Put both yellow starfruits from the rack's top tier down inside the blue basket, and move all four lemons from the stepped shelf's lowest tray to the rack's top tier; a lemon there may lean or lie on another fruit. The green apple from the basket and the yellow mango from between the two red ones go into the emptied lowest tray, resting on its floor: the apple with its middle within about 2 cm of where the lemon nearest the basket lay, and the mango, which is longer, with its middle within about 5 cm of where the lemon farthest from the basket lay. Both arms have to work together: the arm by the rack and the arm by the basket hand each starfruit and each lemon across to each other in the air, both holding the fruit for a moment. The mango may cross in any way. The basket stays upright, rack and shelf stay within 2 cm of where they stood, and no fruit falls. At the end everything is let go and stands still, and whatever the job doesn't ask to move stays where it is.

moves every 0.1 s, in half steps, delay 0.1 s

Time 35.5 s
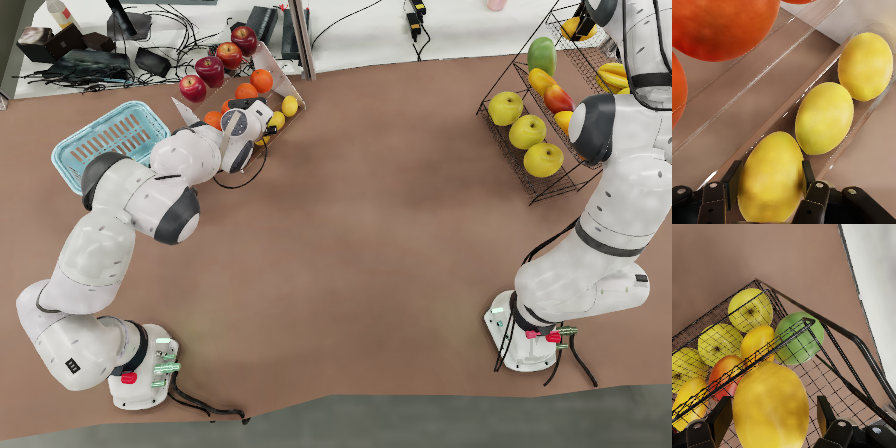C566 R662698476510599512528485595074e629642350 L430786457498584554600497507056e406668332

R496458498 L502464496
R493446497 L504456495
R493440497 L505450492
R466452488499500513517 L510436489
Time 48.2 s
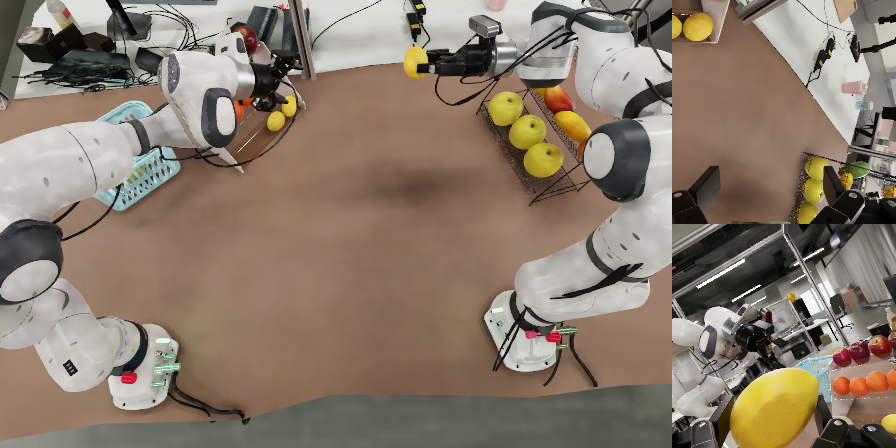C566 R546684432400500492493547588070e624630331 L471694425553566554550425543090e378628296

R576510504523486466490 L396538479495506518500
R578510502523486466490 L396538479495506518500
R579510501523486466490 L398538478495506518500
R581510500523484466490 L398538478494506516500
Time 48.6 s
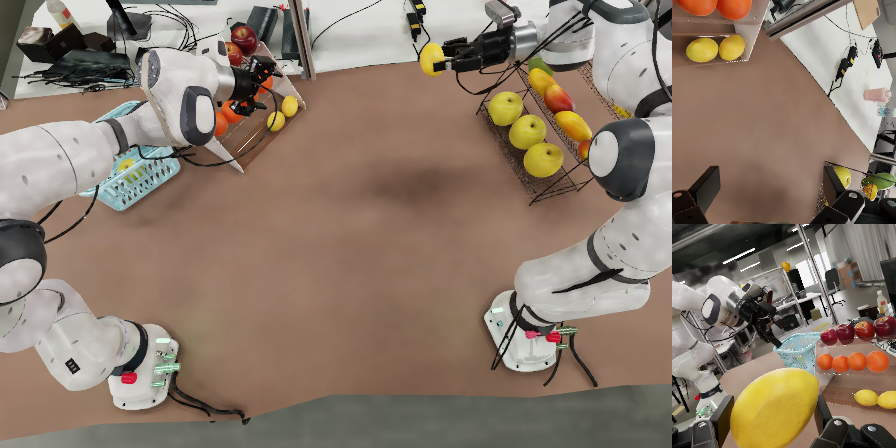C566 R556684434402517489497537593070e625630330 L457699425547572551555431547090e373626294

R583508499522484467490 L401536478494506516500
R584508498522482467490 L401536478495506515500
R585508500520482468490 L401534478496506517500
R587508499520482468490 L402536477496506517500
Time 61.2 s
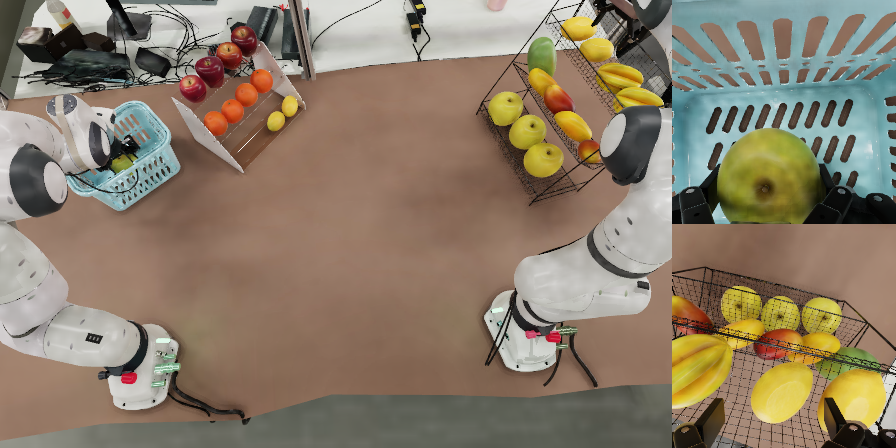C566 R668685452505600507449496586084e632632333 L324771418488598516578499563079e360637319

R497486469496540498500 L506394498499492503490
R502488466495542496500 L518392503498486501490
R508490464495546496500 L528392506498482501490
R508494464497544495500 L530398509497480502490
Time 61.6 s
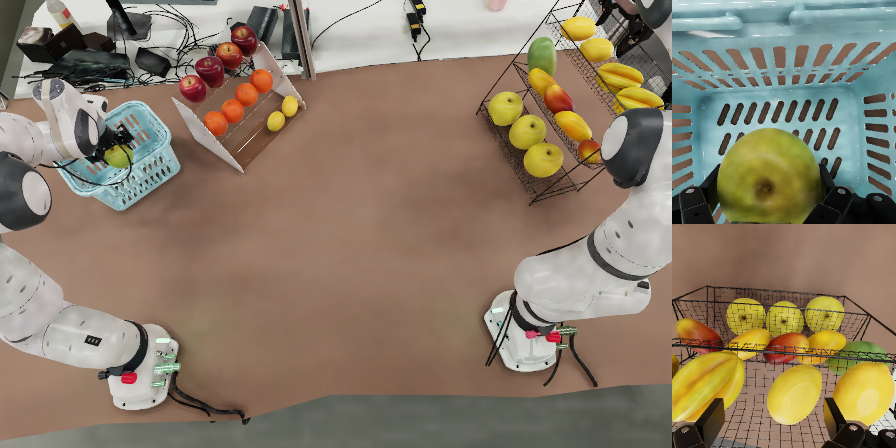C566 R667682448506600504464498593084e632631331 L327759418489598515577499564079e360632311

R512496464497544495500 L538402511498480504490
R513498461495546496500 L541406512496478505490
R511500462495544496500 L538416511496478505490
R513502461495544496500 L547422510496476505490
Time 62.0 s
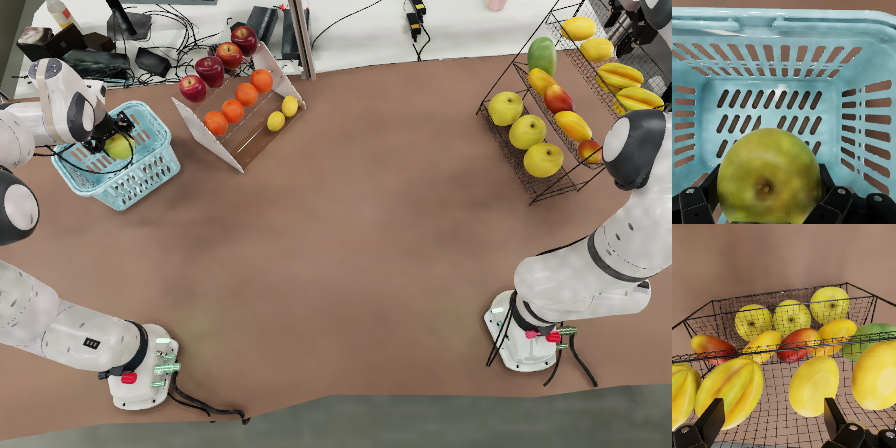C566 R669681443507600500483501599084e632630330 L335747418490599512572499569079e359629305

R515504460495544496500 L555428512497476507490
R516504461497542495500 L558436513499476506490
R518506462497542495500 L568444513499476506490
R520508461497540495500 L571450511499476506490
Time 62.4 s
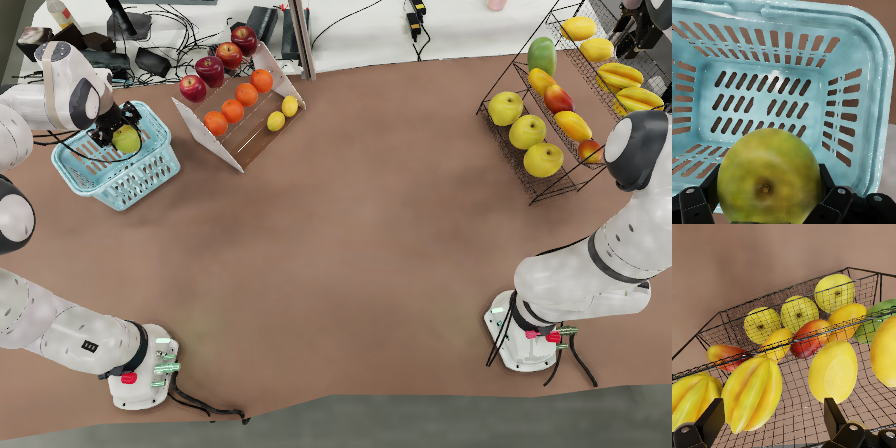C566 R671680439507600497502503600084e632630329 L345739418490599509566500575079e360628301

R518508462496540498500 L571454511497476507490
R516524469498532497500 L577460512498478508490
R513538475498524497500 L578464514500480507490
R509550480498518497500 L578470514501482509490
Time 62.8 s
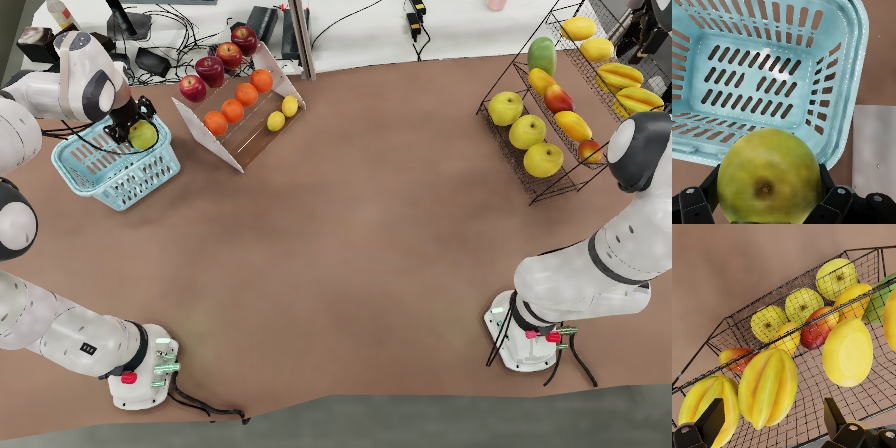C566 R674681434506600493518506598084e632629328 L358735417490599506560501580079e362628301

R507542488501514497500 L579478516501482509490
R508530495504510495500 L580484517501484509490
R506518498504508495500 L578488521502484511490
R506510498506506494500 L579496527502486511490
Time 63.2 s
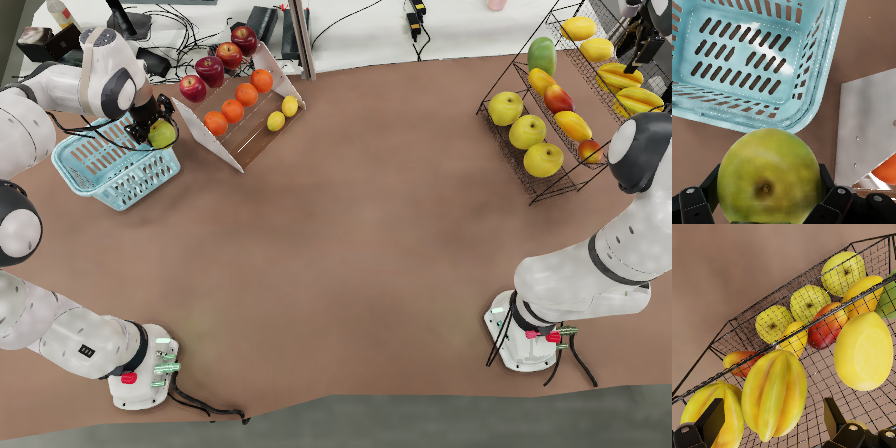C566 R674686433505599491522508597084e632629327 L373734416491599504556502583079e365628301

R504508500506506494500 L580504532502486511490
R504506500506506494500 L579508535502486511490
R504508500504506495500 L580516539502488511490
R504508502504506495500 L579520542505488511490
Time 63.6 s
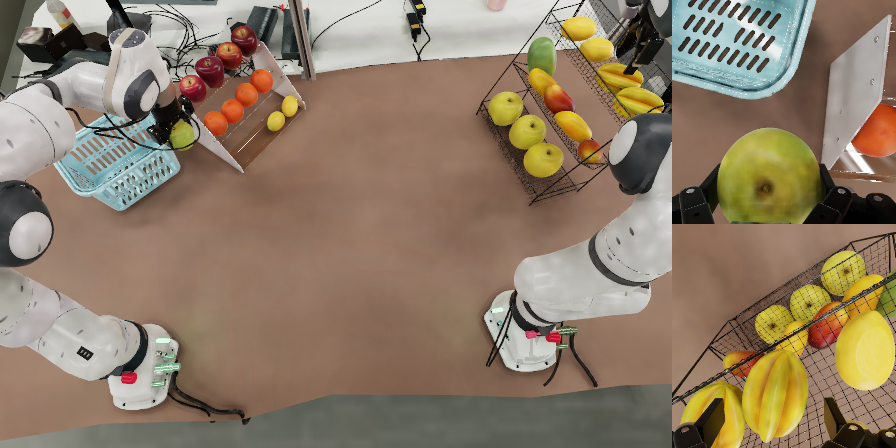C566 R674686432505599491522508597084e632629326 L386735416490599504553502585079e369629303

R504508502504506495500 L577524546504490509490
R503506501504504495500 L576530551506490510490
L574536557506492510490
L571538559508494509490
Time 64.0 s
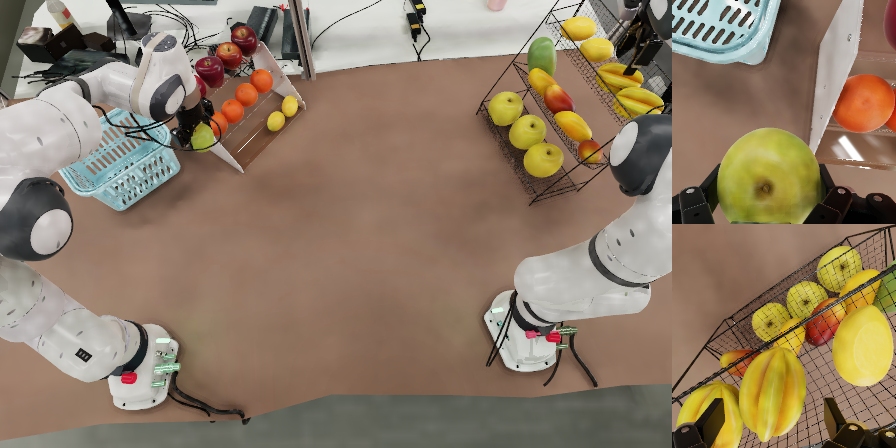C566 R675687433507599492524506597084e632629325 L399740418488599503552504585079e374631308

L571546566508494509490
L570550572510496508490
L566552574510496508490
L561558580512498507490
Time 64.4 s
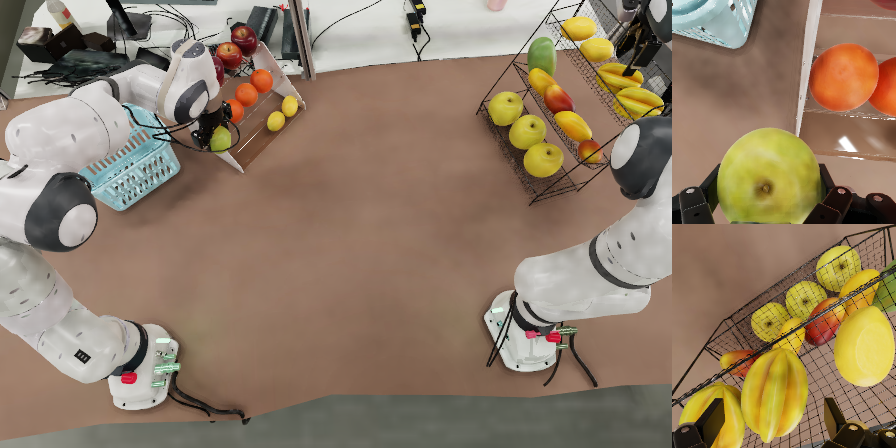C566 R675687432508599493525505597084e632628324 L409747421486599503553504585079e380636314

L556564583512498507490
L550564585512500507490
L541568586512500507490
L531564582512500507490
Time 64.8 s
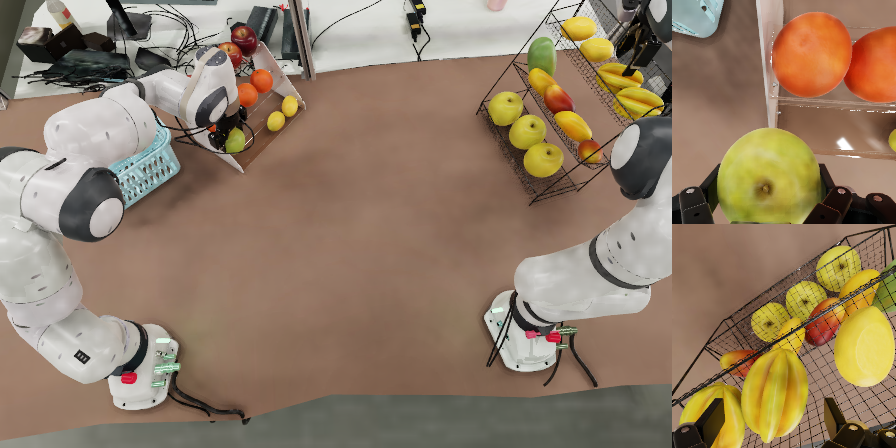C566 R675687432508599493525505597084e632628324 L416757427485599505555504583079e385643321

L522558579512500507490
L518548572512500507490
L511530562510498505490
L506524553510498505490
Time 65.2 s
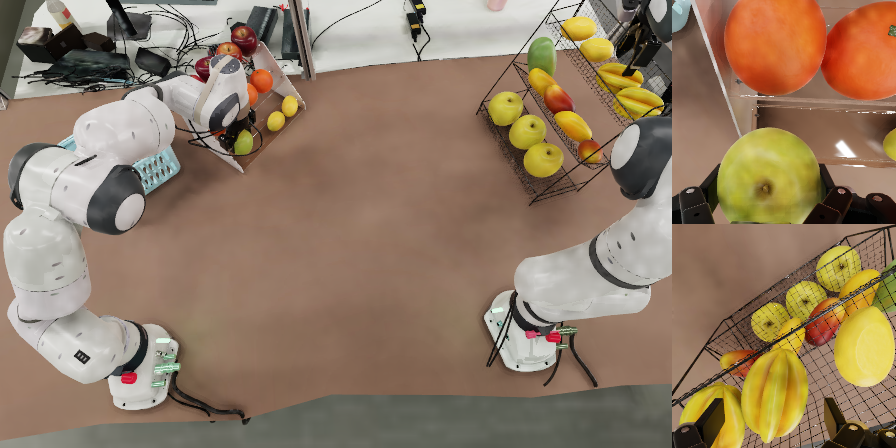C566 R675687432508599493525505597084e632628324 L419766433484599506556504583079e389649327

L501520549510498505490
L498518544509498503490
L495518544509496503490
L495518544509496503490
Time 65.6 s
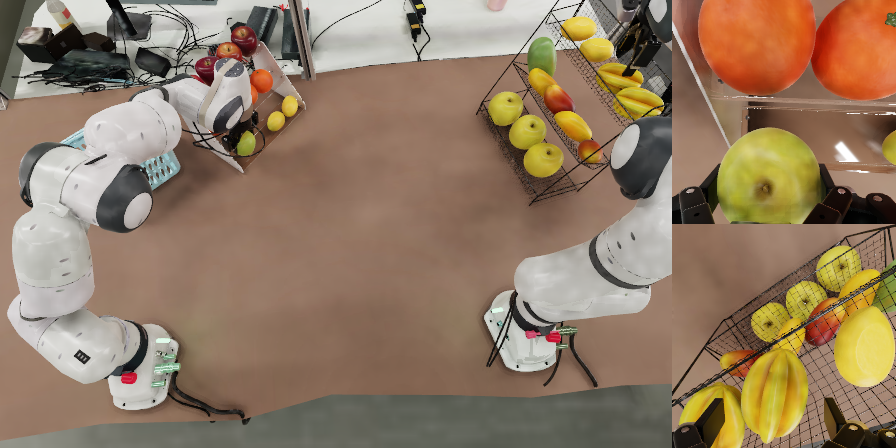C566 R675687432508599493525505597084e632628324 L420770434484598507557503582079e391652329

L495514541509496503490
L497514540509498503490
L497514540509498503490
L499510539509498503490
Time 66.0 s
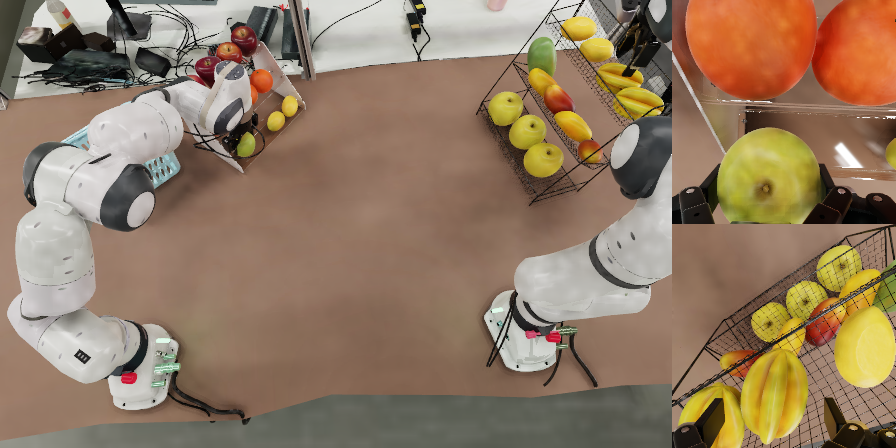C566 R675688432508599493525505597084e632628324 L419773435484598507557503582079e391653330

L498504537509498503490
L499500536509498503490
L499498536509496503490
L499498536508496505490
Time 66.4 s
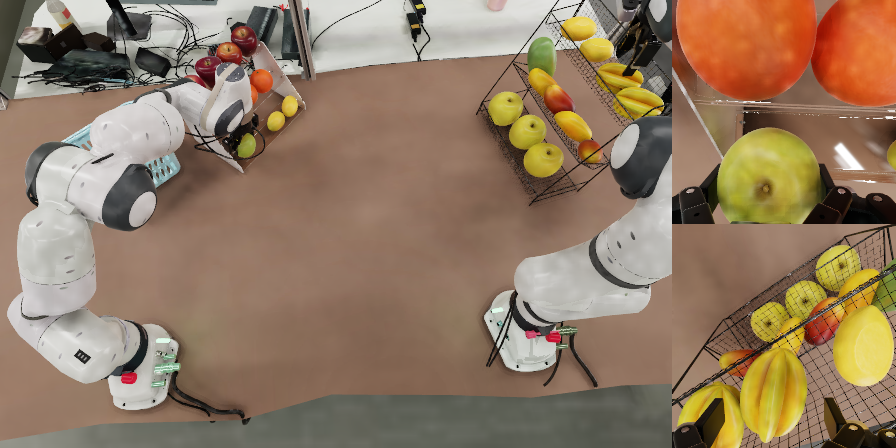C566 R675687432508599493525505597084e632628324 L419774435484598508557503582079e391654331

L498498534508496505490
L496498531508496505490
L495500522505498504490
L497502514
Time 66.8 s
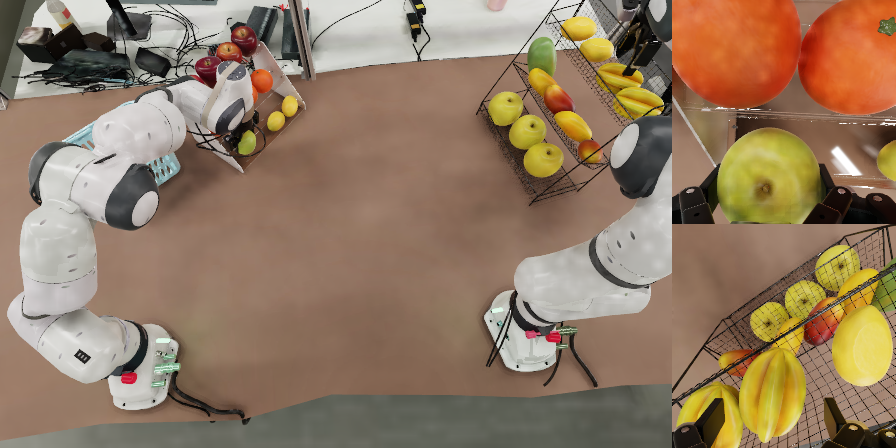C566 R675687433508599493525505597084e632628325 L419773439483598510556502583079e392655332

L499500506
hold
hold
L500498496
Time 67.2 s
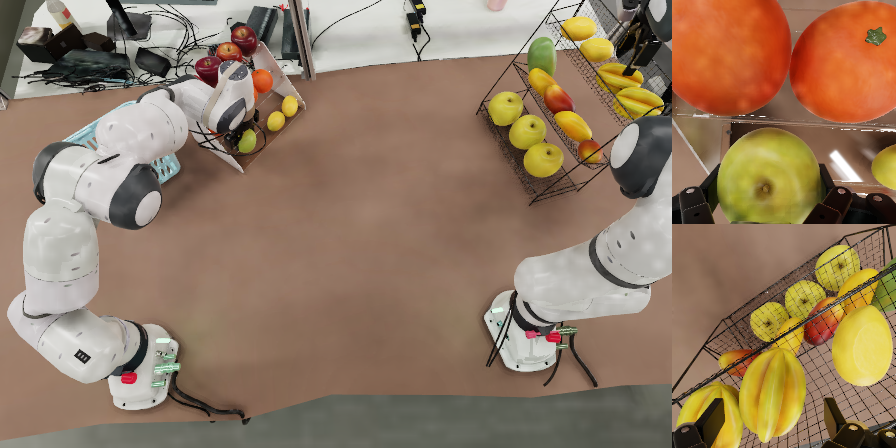C566 R675687433508599493525505597084e632628325 L419774440482598511556501583079e392657333

L500498496
L500498496
L500498496
L500498496
L500498496
L500498496
L500498496
L500498496
L500498496
L500498496
L500498496
L500498496
R499508498 L498506497
R499516498 L494512499
R501528497 L493526500
R500542496 L489538502
R502550496 L490546506
R502554499 L490550511
R503542501 L494542513
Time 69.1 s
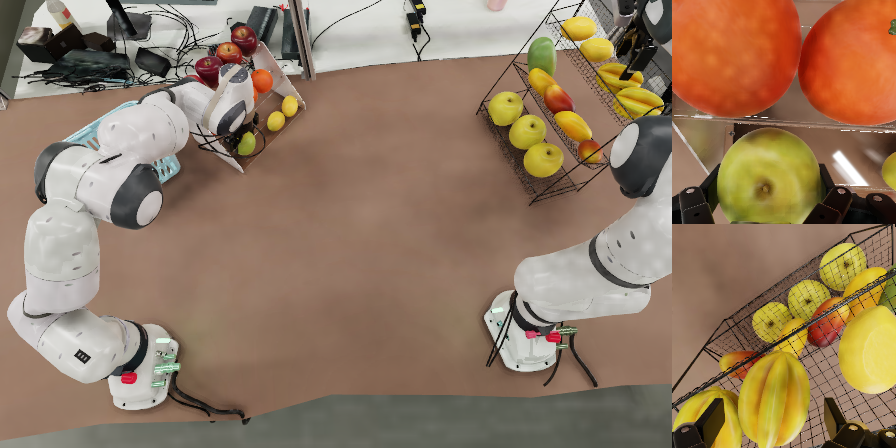C566 R675692432507599491525507597084e632628325 L418777439481598510555503583079e392657333

R502538499 L497538514
R502532499 L500530514
R502530499 L501528513
R502524499 L501522513
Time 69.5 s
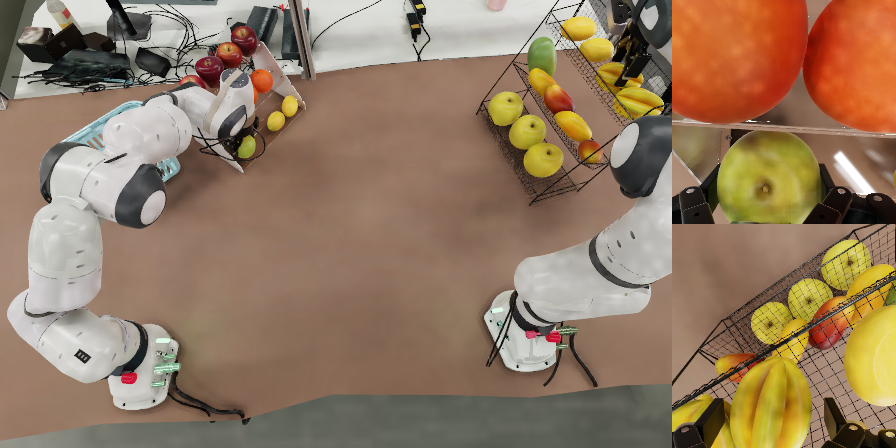C566 R675696432507599491525507597084e632628325 L417781439481598509556503583079e393659334

R502522499 L501522513
R502522499 L501524513
R501524497 L501526513
R501522497 L501524513
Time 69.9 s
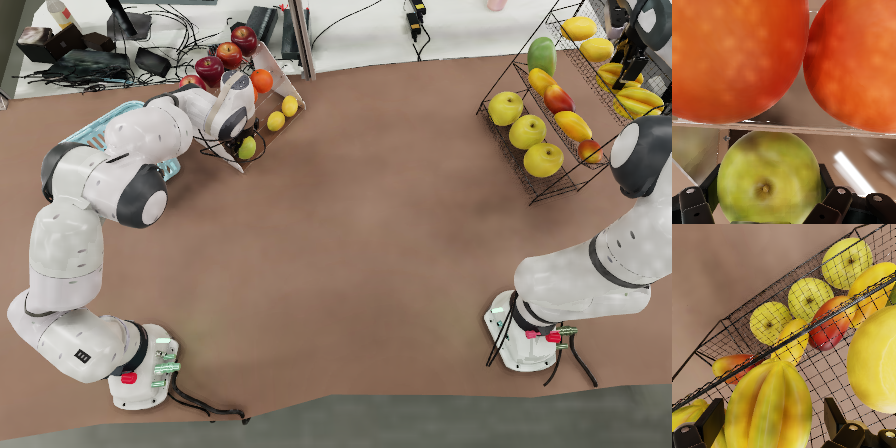C566 R675699432507599491525507597084e632628325 L417782439481598510556503583079e393660335

R501518497 L501522513
R501514497 L501520513
R501512497 L503516515
R501510497 L503514512
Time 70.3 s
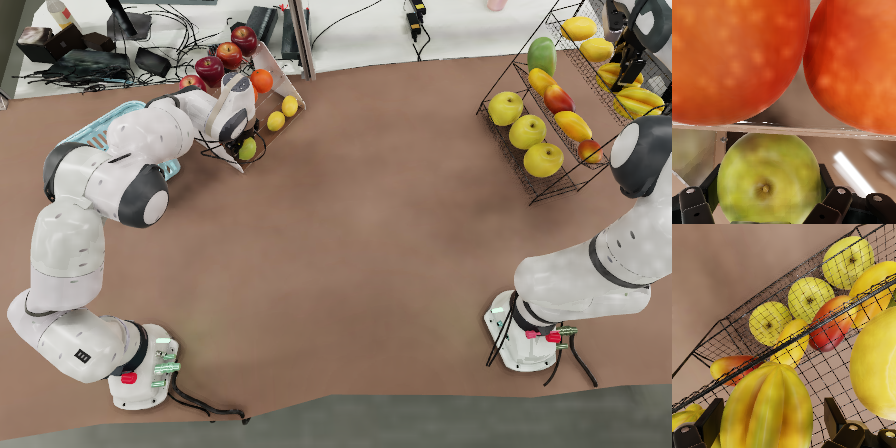C566 R676701432507599491524507597084e632628325 L417784440481598510556503583079e393660335

R501508497 L505510511
R499506498 L505508511
R499506498 L504506509
R500504496 L504506507
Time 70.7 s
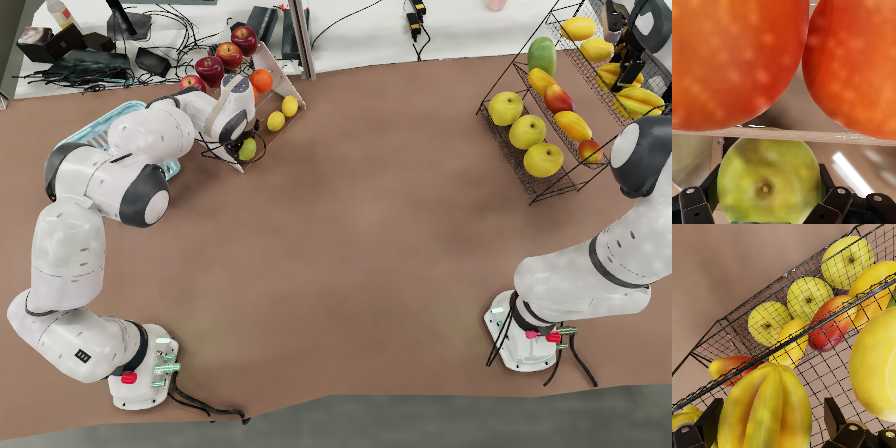C566 R676701432507599491524507597084e632628324 L417785440481598511556502583079e393661335

R498502494 L505504504
R498500494 L505502504
R498498497 L502502503
hold
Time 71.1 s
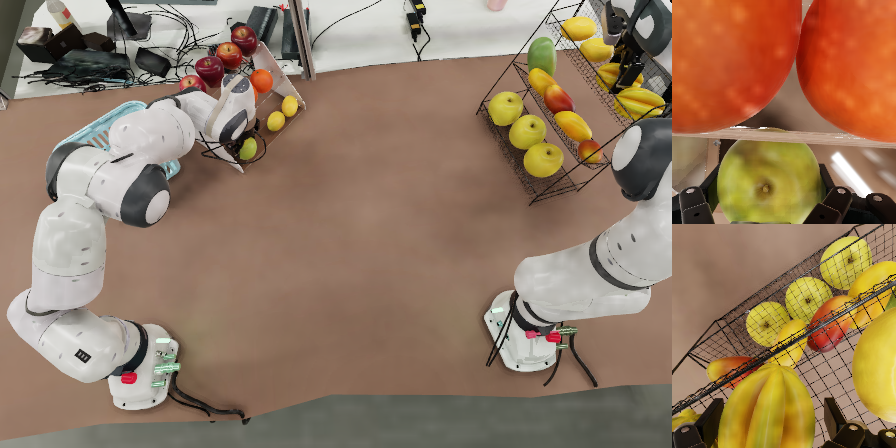C566 R676702431507599493524505597084e632628323 L417785441481598511556501583079e393662336

hold
hold
hold
hold
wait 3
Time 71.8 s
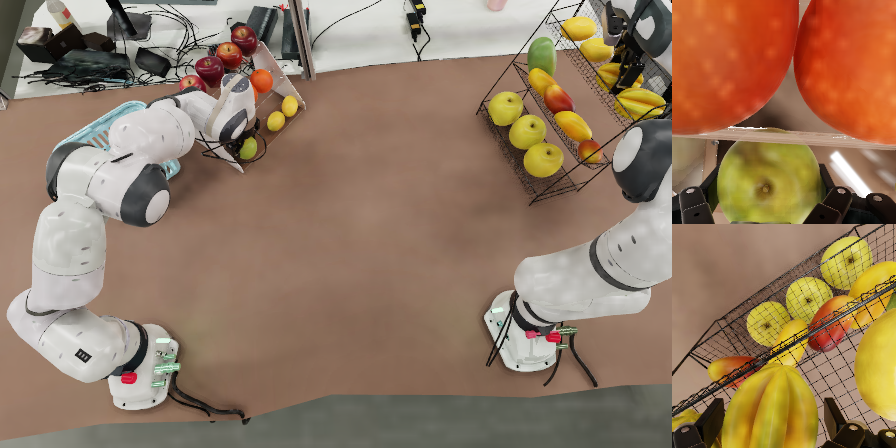C566 R676701431507599493524505597084e632627322 L417785441482598511556501583079e393662336

R499502503500500500460 L499502498500500500514
R501502502498500501460 L499502498500500500511
R501502502498500501460 L499502498500500500511
R501502502498500501460 L500500500500500500506
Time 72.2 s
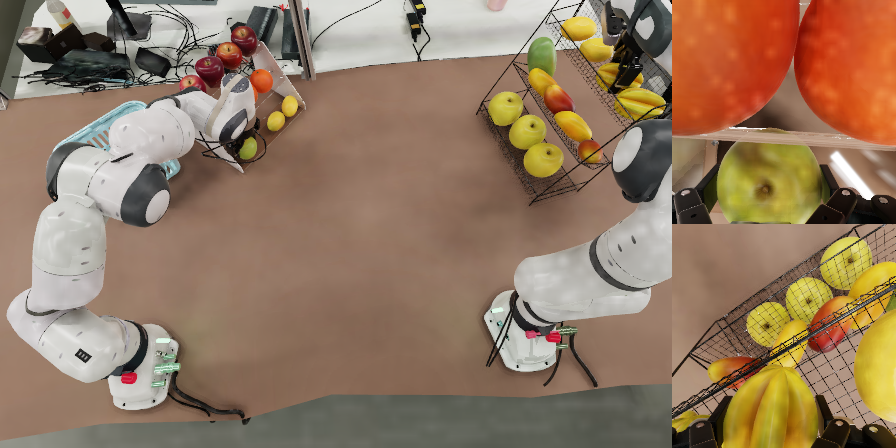C566 R675702431508599493524505597068e632627322 L417785441482598511555501583087e393662336

R501500502500500500460 L503496498
R501500502500500500460 L504494500
R501500502500500500460 L503492498
L503494498
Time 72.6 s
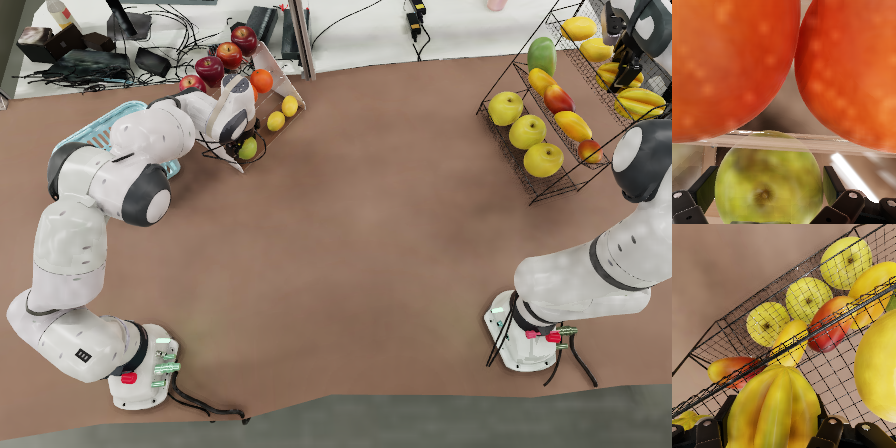C566 R675702431508599493524505597064e632627322 L417786441482598511555501583090e393662336

L502494496
L501496494
L501496494
R501494502 L503488493
R501486502 L505480492
R498476501 L508464490
R496464500 L509452487
R493444497 L510428482
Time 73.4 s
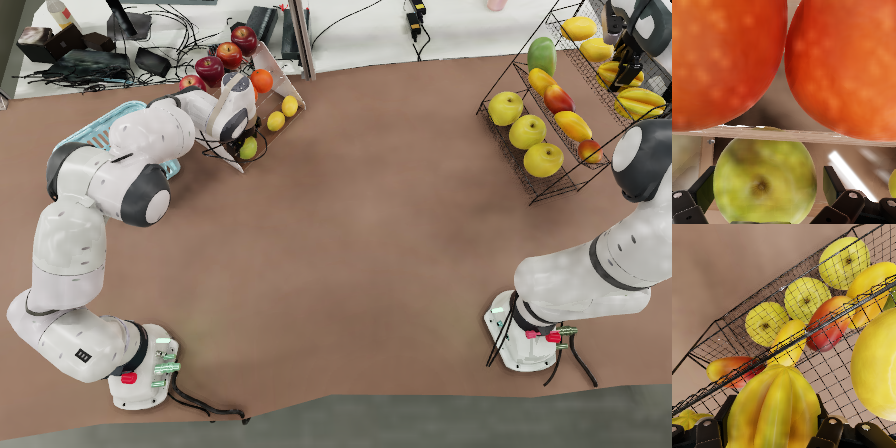C566 R675701432508599494524504597064e632628323 L419784442483598512556500583090e393661336

R491428497 L508408476
R482420497498502504490 L509396470497502499500
R473416496497502507490 L513390468495506496500
R445438495497502514490 L512404464495512492500
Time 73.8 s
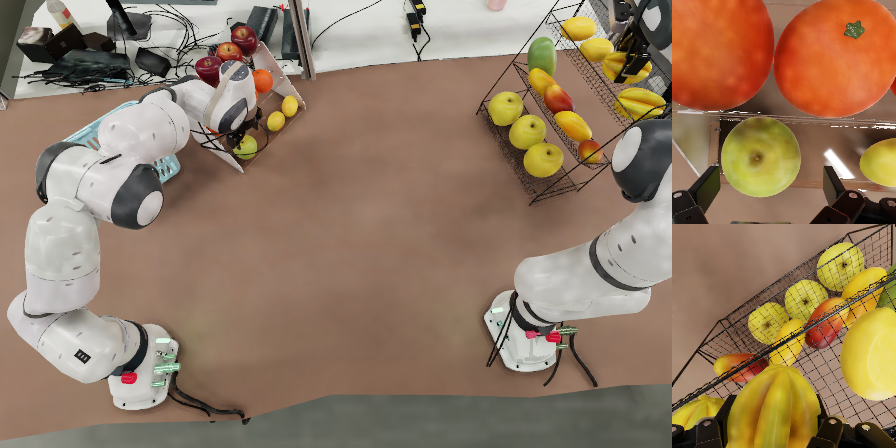C566 R674692432508599493525504597064e631628323 L422772442484598513556498583090e392656332

R419460495494504520490 L513422458494518487500
R408480497495504525490 L511444457494520487500
R398490497494504528490 L509454459493522485500
R395494496494506528490 L510456460495522484500
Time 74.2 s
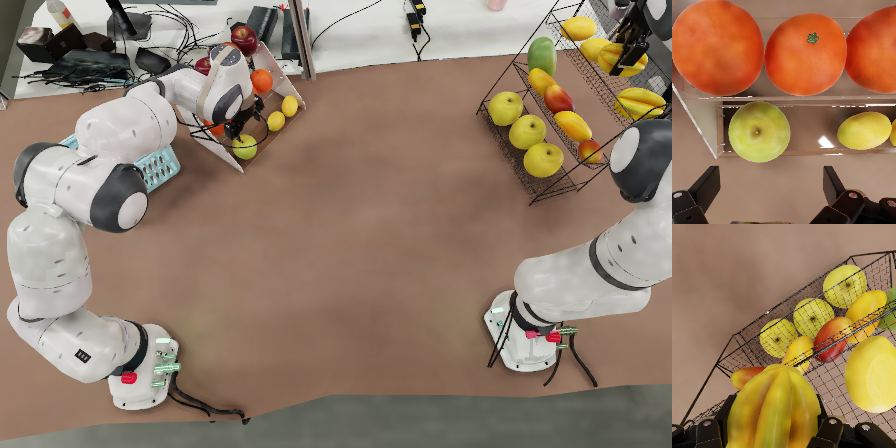C566 R665686431501600491525508596064e631628323 L426759440491599514562495578090e389650328

R391494494495506529490 L512454464498522482500
R389492490495506529490 L514452467500522481500
R386490490493506530490 L514450467500524481500
R387490487493506530490 L516450469501524483500
